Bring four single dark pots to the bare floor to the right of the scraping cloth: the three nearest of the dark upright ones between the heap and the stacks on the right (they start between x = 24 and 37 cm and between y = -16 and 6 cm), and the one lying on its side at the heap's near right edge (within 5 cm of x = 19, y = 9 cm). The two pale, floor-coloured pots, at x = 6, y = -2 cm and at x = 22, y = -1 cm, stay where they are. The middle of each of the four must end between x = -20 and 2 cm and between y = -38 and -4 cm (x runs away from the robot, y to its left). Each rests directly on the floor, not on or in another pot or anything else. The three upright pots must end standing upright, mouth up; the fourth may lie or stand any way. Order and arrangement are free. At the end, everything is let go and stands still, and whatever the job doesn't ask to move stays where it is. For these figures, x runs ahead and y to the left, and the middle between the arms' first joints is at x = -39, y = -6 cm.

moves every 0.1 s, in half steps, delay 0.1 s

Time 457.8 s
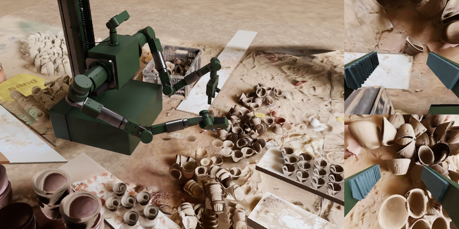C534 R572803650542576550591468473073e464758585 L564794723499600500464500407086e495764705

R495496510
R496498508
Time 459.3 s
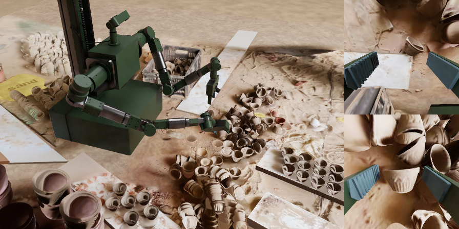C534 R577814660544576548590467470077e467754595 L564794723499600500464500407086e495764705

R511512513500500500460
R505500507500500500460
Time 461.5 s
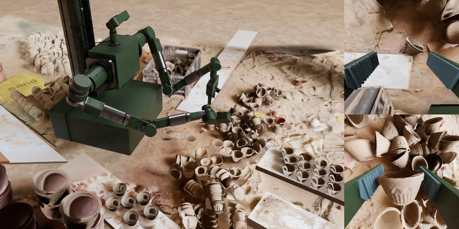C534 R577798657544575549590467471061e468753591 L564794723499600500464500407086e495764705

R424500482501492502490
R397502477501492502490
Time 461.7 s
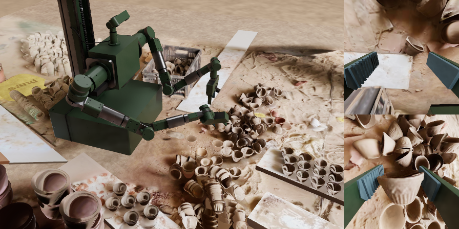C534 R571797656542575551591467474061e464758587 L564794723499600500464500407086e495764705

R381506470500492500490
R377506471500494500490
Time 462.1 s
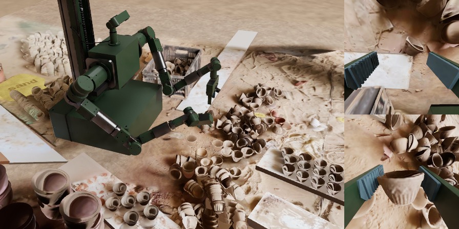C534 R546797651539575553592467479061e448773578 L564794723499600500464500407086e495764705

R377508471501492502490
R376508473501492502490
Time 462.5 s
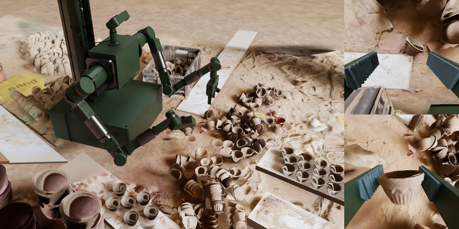C534 R519798645535575556593467485061e430783569 L564794723499600500464500407086e495764705

R417552480501492502490
R447568489501492502490
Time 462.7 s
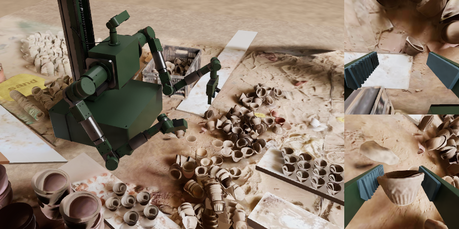C534 R509802642533575557594467488061e420787565 L564794723499600500464500407086e495764705

R471558495
R486542496
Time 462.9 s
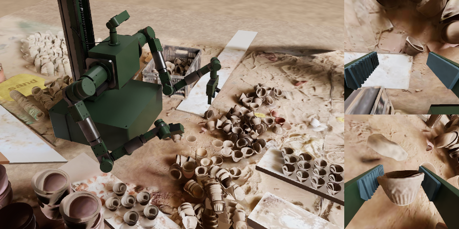C534 R504809641531575558594468491061e414788563 L564794723499600500464500407086e495764705

R494534500
R496532501
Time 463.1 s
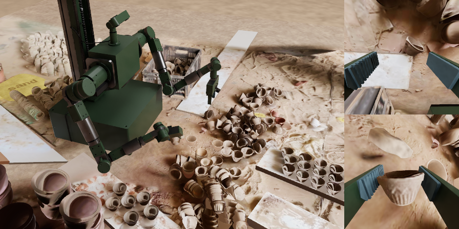C534 R503813641531575558594468491061e412789563 L564794723499600500464500407086e495764705

R498518501500498500521
R500506500498498501521
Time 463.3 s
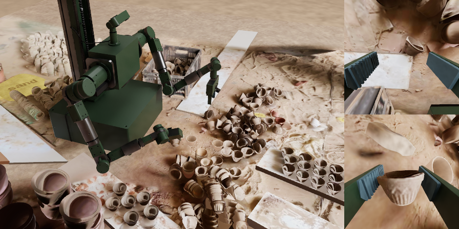C534 R503816641531575558594468491066e410789563 L564794723499600500464500407086e495764705

R500500500500500500515
hold
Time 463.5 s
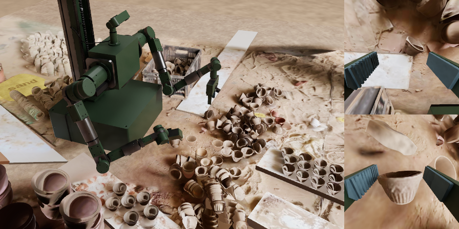C534 R503816641531575558594468492081e410789563 L564794723499600500464500407086e495764705

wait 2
R499478496
R495454493
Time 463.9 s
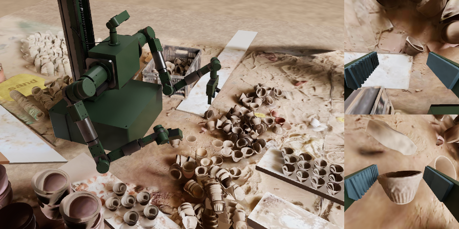C534 R502816641531575558594468492081e410789563 L564794723499600500464500407086e495764705

R510438486498504501488
R523426481496508501488
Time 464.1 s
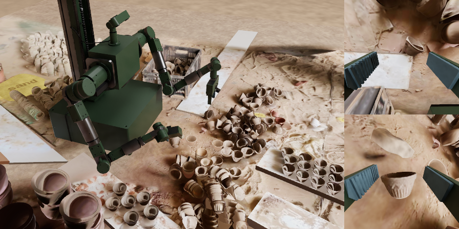C534 R502810640531575558594468491077e412788562 L564794723499600500464500407086e495764705

R562446470492516501486
R594476461490522501489
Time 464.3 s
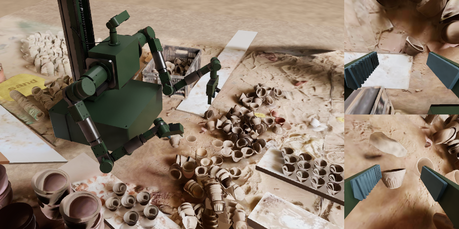C534 R506804636533577555594469487068e418787562 L564794723499600500464500407086e495764705

R608490456492520503489
R611494455492514503492
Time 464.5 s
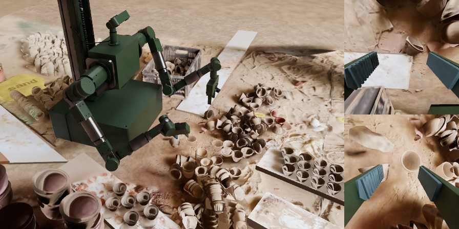C534 R517802632536579549593470481060e426784563 L564794723499600500464500407086e495764705

R615496453492516503488
R618494455491520503489
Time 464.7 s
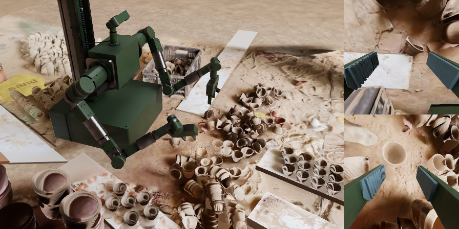C534 R529802627537581545593471476053e434780563 L564794723499600500464500407086e495764705

R613500454491518503489
R616500455494516500492
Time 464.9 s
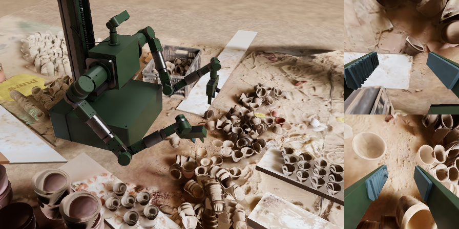C534 R541802621539584539591471471045e442776564 L564794723499600500464500407086e495764705

R606504459492518501489
R592510461491518503490
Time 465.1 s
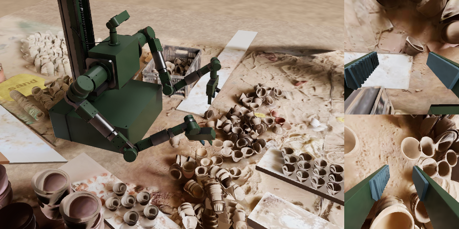C534 R553803616541585534589470465039e450771566 L564794723499600500464500407086e495764705

R565512475494516502495
R545512484494514502500
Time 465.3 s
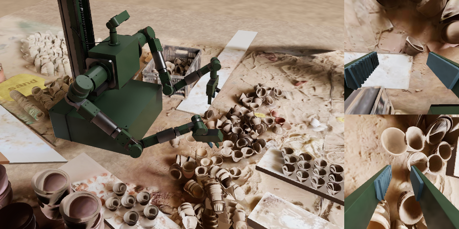C534 R562804612543586528587470460033e455766567 L564794723499600500464500407086e495764705

R521508493496506501500
R506500500
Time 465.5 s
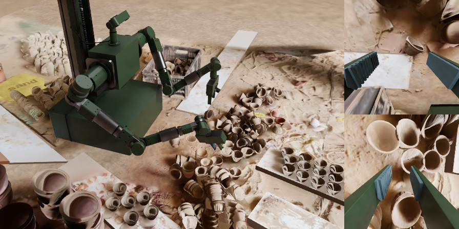C534 R566806610543587524585470457032e458764569 L564794723499600500464500407086e495764705

hold
hold
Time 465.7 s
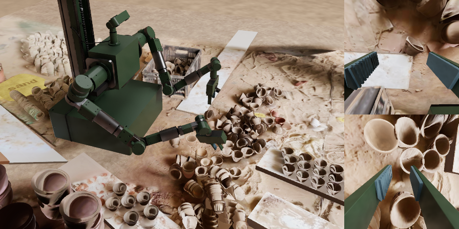C534 R566806610543587524585470457032e458764569 L564794723499600500464500407086e495764705

R506512506502494499500
R514522510502488499500
R517528511500488500500
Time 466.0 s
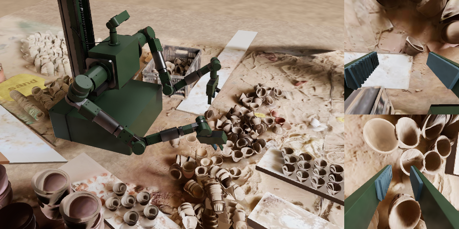C534 R567808611542587526587470460032e459763569 L564794723499600500464500407086e495764705

R519532512500490500500
R517532513
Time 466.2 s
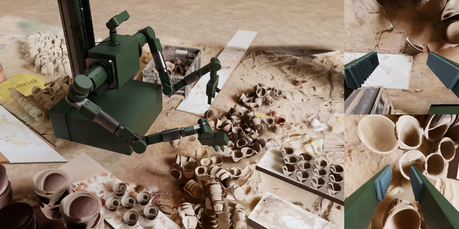C534 R569811612541587528588470464032e460762570 L564794723499600500464500407086e495764705

R515530512
R513526512
